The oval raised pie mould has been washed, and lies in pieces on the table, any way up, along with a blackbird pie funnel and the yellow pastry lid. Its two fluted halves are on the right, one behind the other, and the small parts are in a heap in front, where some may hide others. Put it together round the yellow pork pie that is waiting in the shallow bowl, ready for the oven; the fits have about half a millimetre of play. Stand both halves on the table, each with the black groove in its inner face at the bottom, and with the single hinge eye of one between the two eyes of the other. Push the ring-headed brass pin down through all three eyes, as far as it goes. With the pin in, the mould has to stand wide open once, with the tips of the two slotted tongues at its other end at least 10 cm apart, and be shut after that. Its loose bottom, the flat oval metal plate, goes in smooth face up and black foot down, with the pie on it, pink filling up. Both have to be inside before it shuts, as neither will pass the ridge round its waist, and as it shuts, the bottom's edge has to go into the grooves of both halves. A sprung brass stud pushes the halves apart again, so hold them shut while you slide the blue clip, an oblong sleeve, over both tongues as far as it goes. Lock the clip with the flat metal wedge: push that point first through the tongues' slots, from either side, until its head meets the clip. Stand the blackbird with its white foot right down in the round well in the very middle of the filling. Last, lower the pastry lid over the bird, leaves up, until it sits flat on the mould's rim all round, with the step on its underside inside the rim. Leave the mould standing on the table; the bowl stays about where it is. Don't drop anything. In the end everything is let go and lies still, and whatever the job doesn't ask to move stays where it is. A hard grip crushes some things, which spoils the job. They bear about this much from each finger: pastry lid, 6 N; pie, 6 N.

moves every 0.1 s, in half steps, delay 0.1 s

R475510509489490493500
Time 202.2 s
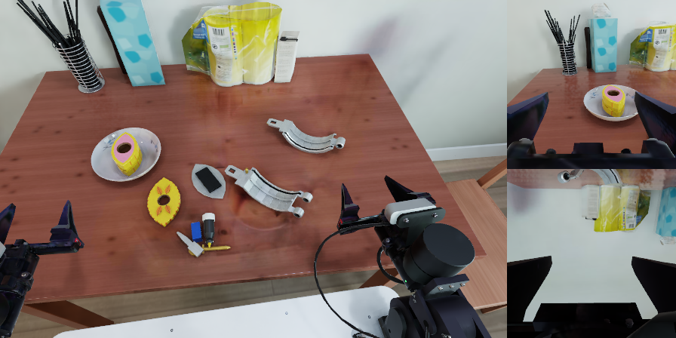C554 R554616328479510597402499479088 L409610313491505599401494491088

R450520519480480484500
R439516523478474479500
R439510525482474480500
R437510525480472480500
R437514525480472480500
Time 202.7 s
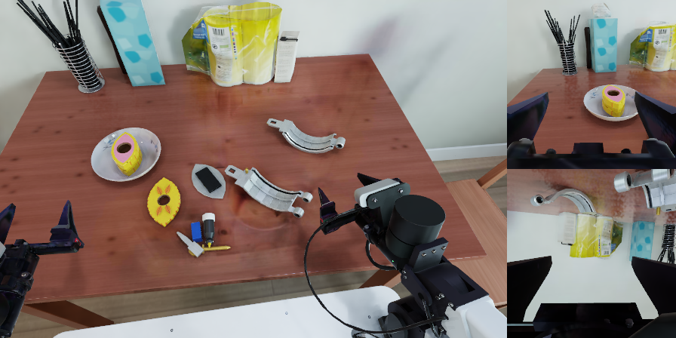C554 R541623332465535587408506460088 L409610313491505599401494491088

R435516523478470479500
R433518523478470479500
R433520521476470479500
R435524519474470479500
R436526517474470479500
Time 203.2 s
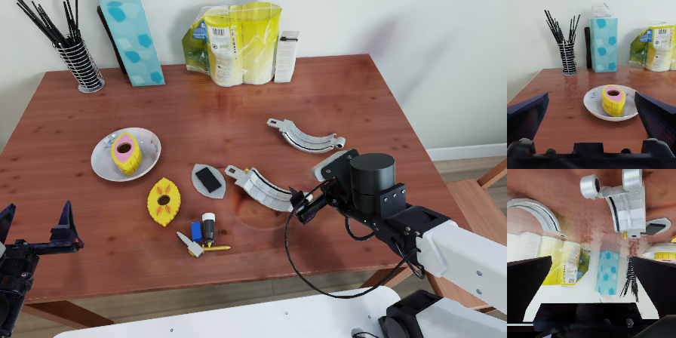C554 R526627338455558568421511439088 L409610313491505599401494491088

R436528515472470477500
R461518506481480486500
R467518504483482488500
R463518506483482488500
R459518507483480488500
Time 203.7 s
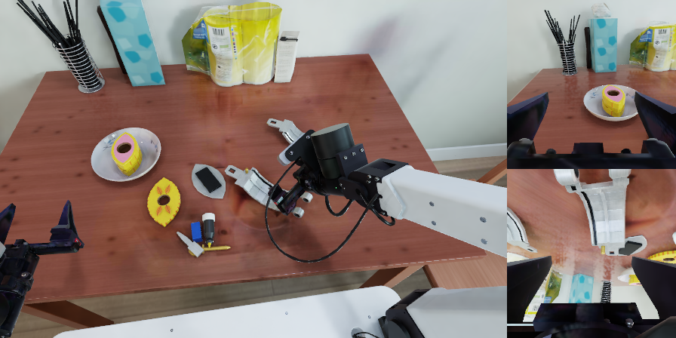C554 R516632342454573550434509425088 L409610313491505599401494491088

R474512501489486491500
R480510500491488493500
R480510502491490493500
R480510502489490493500
R482510500491490495500
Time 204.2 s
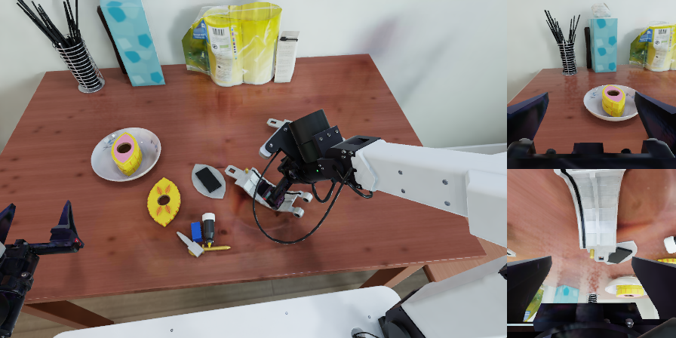C554 R510634344455580540441507420088 L409610313491505599401494491088

R482510498491490495500
R482510498492490495500
R482508500492492495500
R486508498492492497500
R490506497494494499500
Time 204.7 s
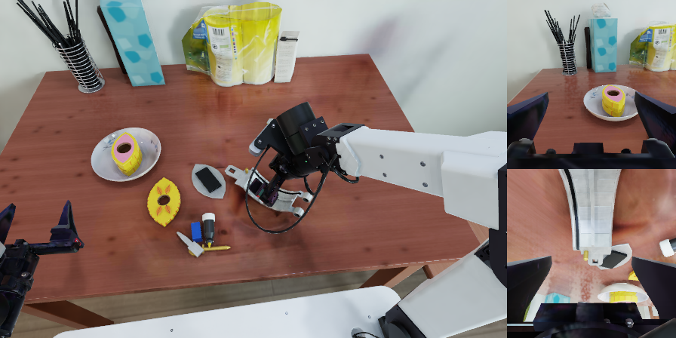C554 R507635345456583534446506416088 L409610313491505599401494491088

R494504495
R496502496
R498502498
R498504498
R498502498
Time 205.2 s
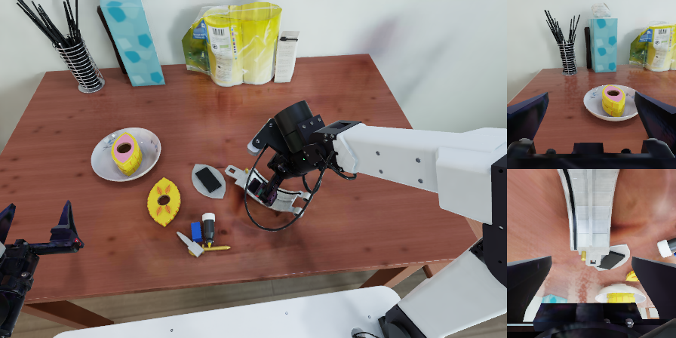C554 R507635345456583533447505416088 L409610313491505599401494491088

hold
hold
hold
hold
R497530506
R497556510
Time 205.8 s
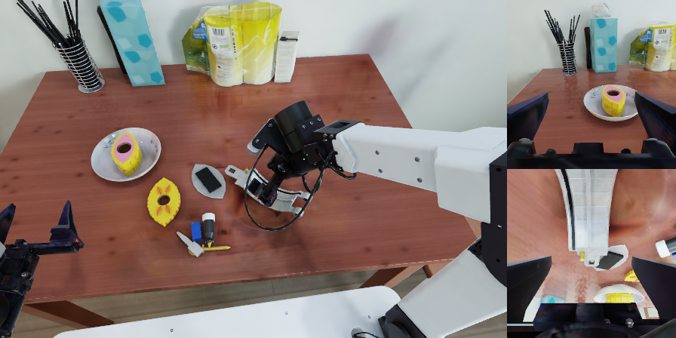C554 R506637345455584532447504415088 L409610313491505599401494491088

R497552508
R493536511502498500500
R490532513
R493534511
R493524509
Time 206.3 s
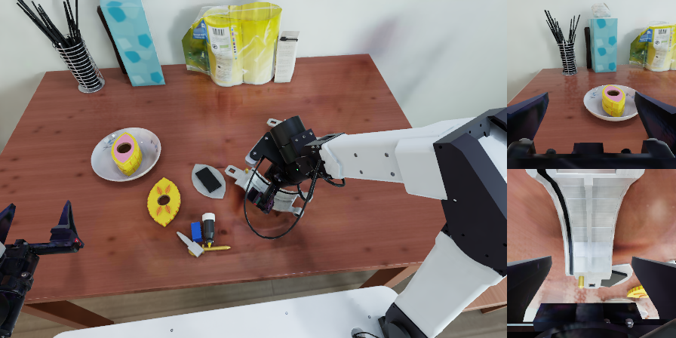C554 R506648346456584530448504415088 L409610313491505599401494491088

R491518509
R491516507
R491514505
R489510507
R491510507
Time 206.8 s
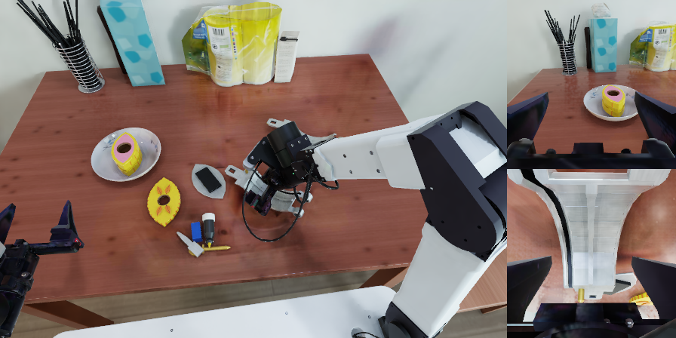C554 R504652348456584530448504414088 L409610313491505599401494491088

R491510507
R493510505
R494506503500502502460
R496502502500502502460
R498500502500502500460
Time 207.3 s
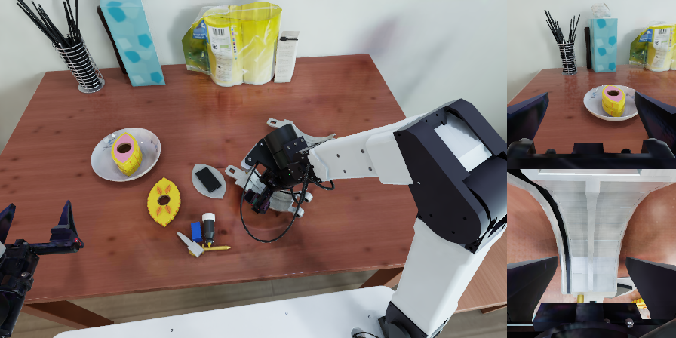C554 R503654349455584531448504415062 L409610313491505599401494491088

R498500500500500500460
R498500500500500500460
R498500500500500500460
hold
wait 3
R498480502502502502490 L521496506495512489488
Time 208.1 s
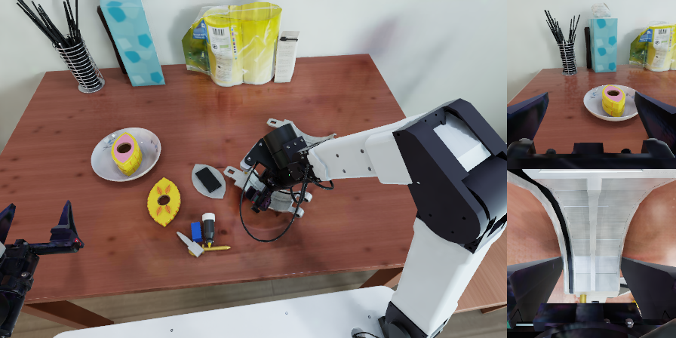C554 R503654349456584531448504414062 L409610313491505599401494491088

R498458504 L543492511490524481488
R494432503499500506490 L555486512489532475493
R491416505499498510490 L557486512489532475500
R494440499497498508490 L539490508494522481500
R485458492488494517490 L539488508494522481500
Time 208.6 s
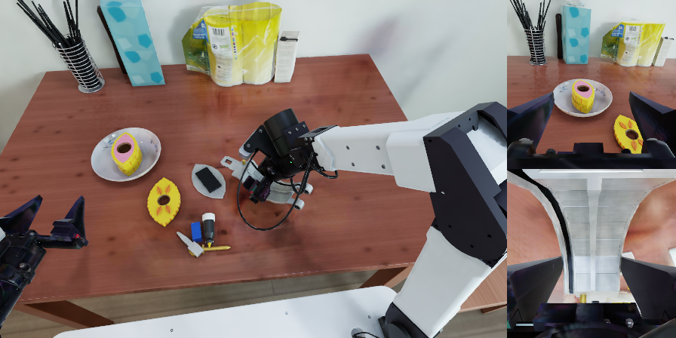C554 R501642349452583529448501414062 L419608315513513598401510511077

R475462487479490526490 L547488511490526479500
R465452486476488536490 L557488512489532475500
R462452484476488536490 L559488513489534473500
R462454480474488535490 L559488513489534473500
R462454480474488537490 L559488511489534473500
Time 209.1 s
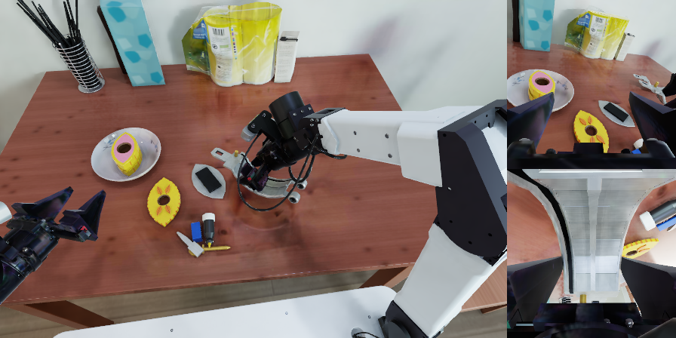C554 R495634346433574511457474413062 L430607319538519591410530531077

R464452482472488537490 L559492511489534473500
R464450482474486537490 L559494511491534473500
R464448482474486537490 L559494511491532473500
R464448480473486539490 L557492510491532473500
R464448480471488539490 L557496512491532473500
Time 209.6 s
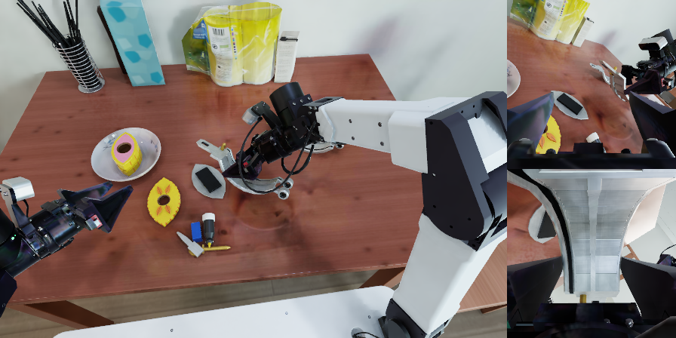C554 R487625342416554491475447419062 L444609322564517575429553547077

R464446482473488539490 L557498510491534473500
R466442484473486539490 L557498510491534473500
R464440482475486541490 L557498510491534473500
R468444482475486540490 L551500510491530473500
R472450483480486534490 L544500507493526477500
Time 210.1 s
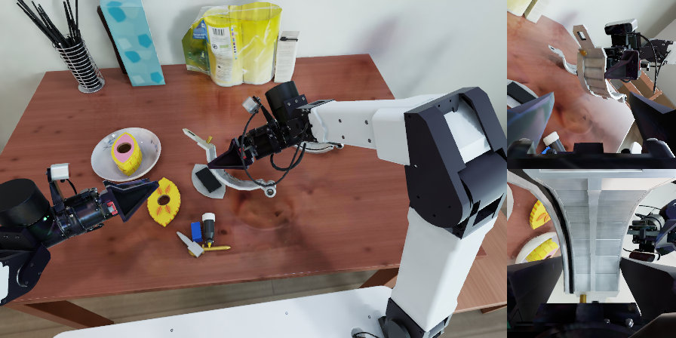C554 R478615339406526476497427431062 L457611325583509554456571556077

R479460486483488526490 L536498506496520481500
R489470491490492517490 L520498502499512490500
R491474493492494515490 L516500502499510492500
R493478493492494515490 L516502502497510492500
R491478491494494515490 L518504502495510491500
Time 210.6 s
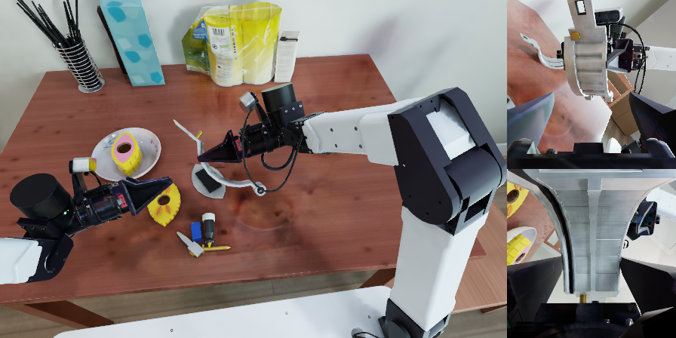C554 R475611337405511471510421440062 L463612326590502544470576557077

R493476493494494513490 L516502502497510492500
R493476493494494513490 L516504502497510492500
R493478493494494513490 L514504502497510492500
R492480495497496512490 L512504501497508494500
R496484498499498506490 L508502499498506498500
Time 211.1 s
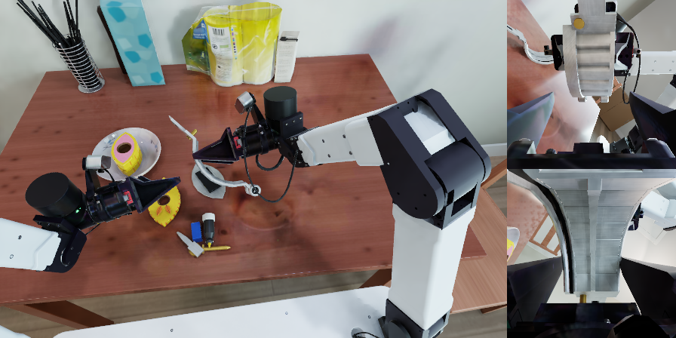C554 R472608336406500467519419445062 L467612327593497538480579557077

R500490498 L504502498
R502494500 L500504498
R502494500 L500506498
R502494500 L500504500
R502494500
R502494500
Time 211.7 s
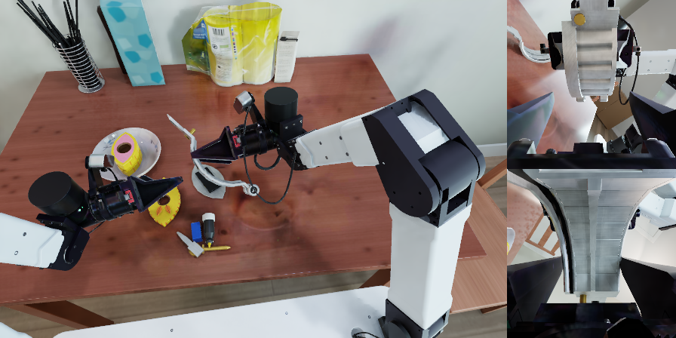C554 R472607336406500467519418446062 L467612327593497536481580557077

R502494500
R502496500
hold
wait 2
L520500504500500498500
L536500506
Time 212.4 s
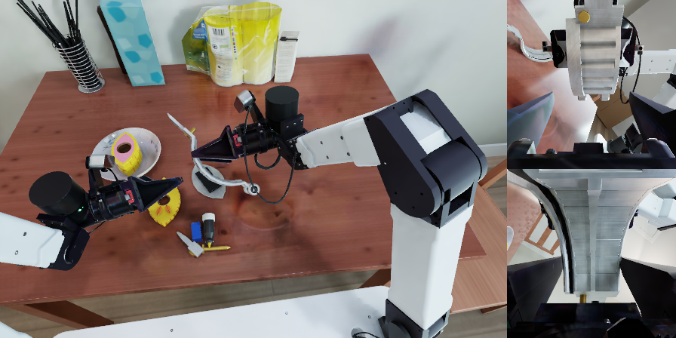C554 R472607336406500467520419445062 L468613327593497536481580557077

L539496508498498498500
L529496509
L523498511
L519500510
L517500510
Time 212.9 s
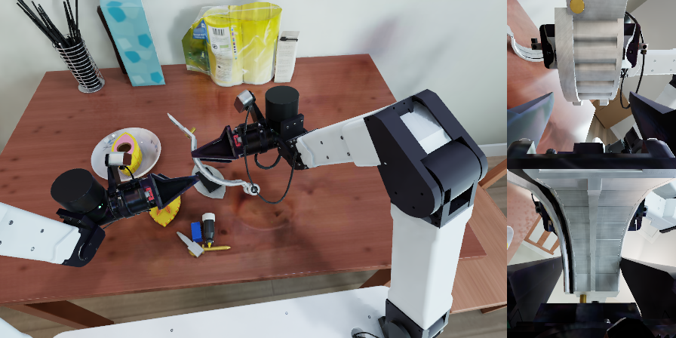C554 R473607336406500467520419445062 L476612328593496535482580557077

L515500510
L515498510
L509500507
L508500505
L509500505
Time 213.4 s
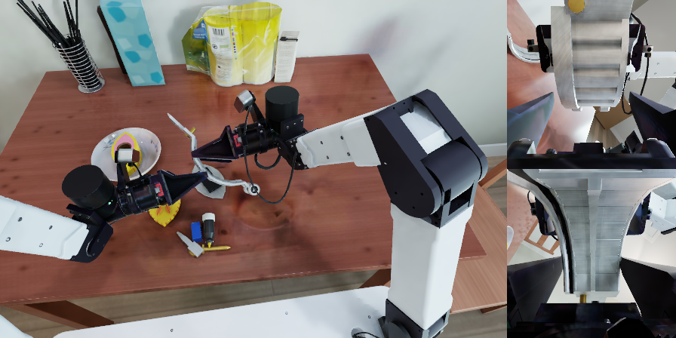C554 R473607336406500467520419445062 L479612330593497536481580556077

L508498505500500498460
L504500504500500498460
L500498502500498498460
L500496500500498498460
L500496502500498500460
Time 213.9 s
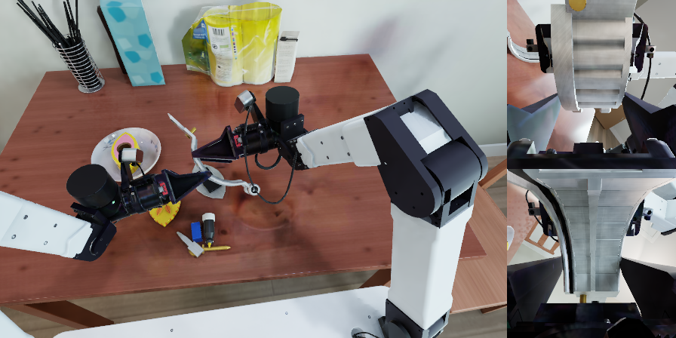C554 R473607336406500467519419445062 L480613330593496535482581556062

L500496502500498500460
hold
hold
hold
hold
R500500500502500500514
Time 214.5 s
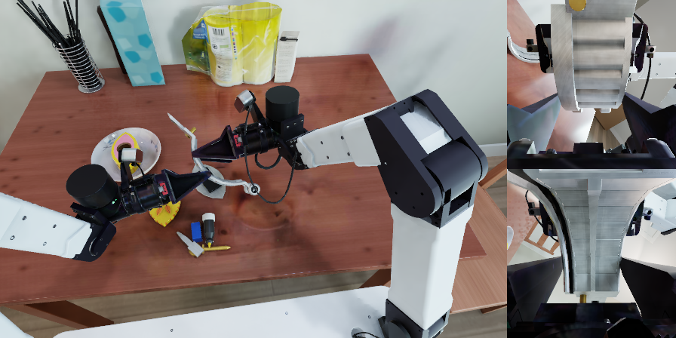C554 R473607336406500467520419445062 L480613330593496536482581556062

R500500500502500500514
R500500500500500500512
R500506500 L500496496
R500506500 L500496496
R500506502 L500496496
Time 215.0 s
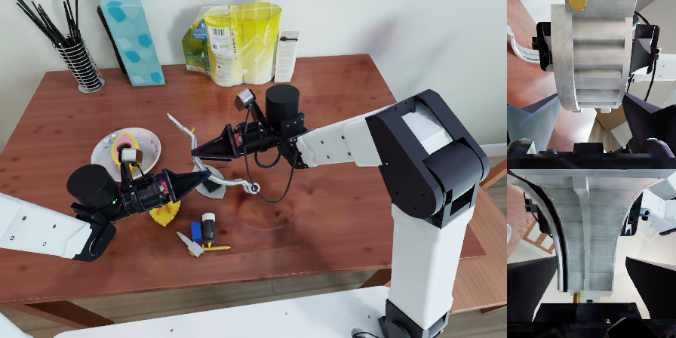C554 R473606336406499467520420444074 L480613331593497537481581555062

R500506500 L500496498
R529508511 L500496498
R556508520
R556506518
R549502510499514494500
R546504499498524486500
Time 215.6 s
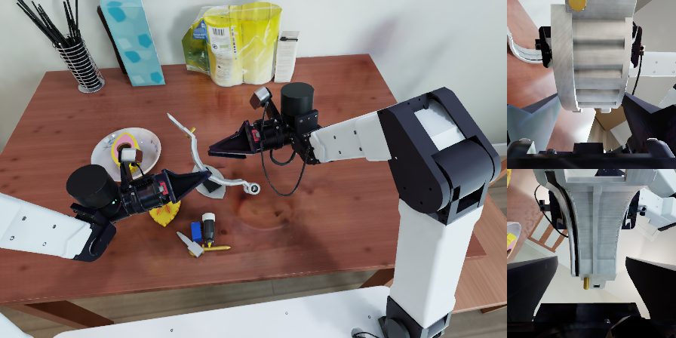C554 R482607338405500469518418445074 L480613330593497536481581556062

R550504504498534480500
R548510505499536476500
R544512503499536474500
R544512503501536472500
R546514503502532468500
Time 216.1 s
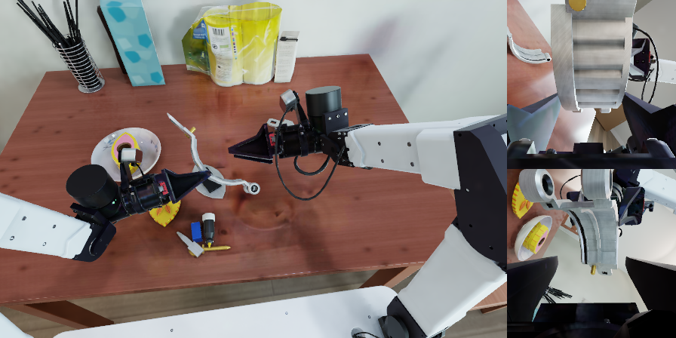C554 R493607338402517495488417445074 L480613330593497536481581556062

R546514503502530466500
R546514501502528464500 L500506516492488499490
R546514501502528462500 L500514532482478500490
R548514501502524462500 L501520546474468501490
R548512501502522460500 L499522548472466501490
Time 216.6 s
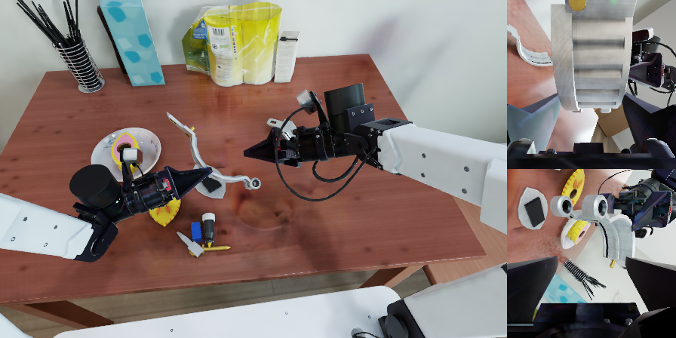C554 R503609338411543516455426450074 L480614334589500546476585547062

R548510499503520458500 L499524548472466501490
R549510497503518458500 L499524546470466501490
R547510497503516456500 L499516530480478502490
R547510497501514456500 L498508514490490501490
R547510495501512456500 L500504502
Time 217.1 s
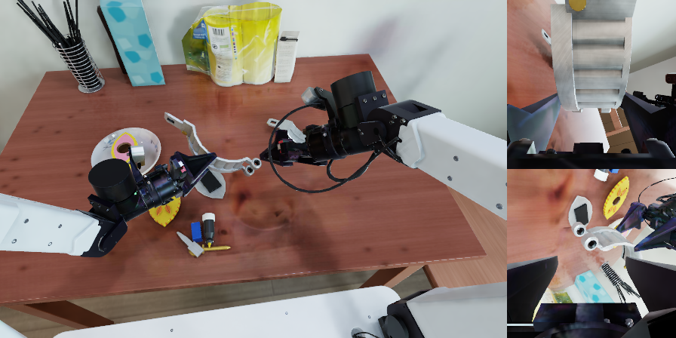C554 R513611338432568528428446456074 L480618342578510562467591527062

R549510495501510456500 L502500500
R549508493501506454500
R549508495501506454500
R533508496501504470500
R531506495501502472500
